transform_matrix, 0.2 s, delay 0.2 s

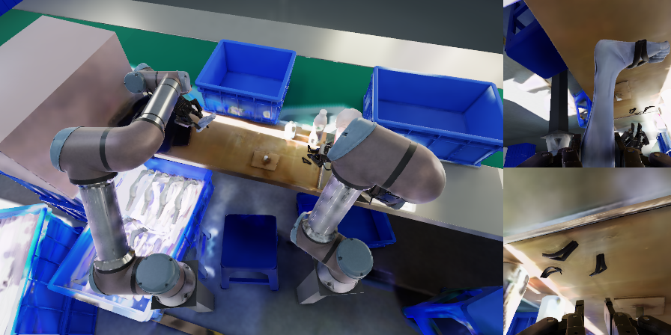R 500 -292 72, 53 57 -63, -77 64 -8, 24. L 598 193 212, -45 -70 -56, 80 -59 10, 36. Camera -180 22 1066, 53 -3 -85, -7 -100 -1
right matrix: -0.355 -0.767 0.534 0.500 -0.524 0.636 0.566 -0.292 -0.774 -0.079 -0.628 0.072; gripper: 0.024
left matrix: 0.402 0.798 -0.449 0.598 0.401 -0.594 -0.697 0.193 -0.823 0.100 -0.559 0.212; gripper: 0.036

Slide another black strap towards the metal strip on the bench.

right matrix: -0.437 -0.722 0.536 0.491 -0.450 0.692 0.565 -0.298 -0.778 0.006 -0.628 0.069
left matrix: 0.402 0.798 -0.449 0.598 0.402 -0.595 -0.696 0.193 -0.823 0.099 -0.560 0.212; gripper: 0.020
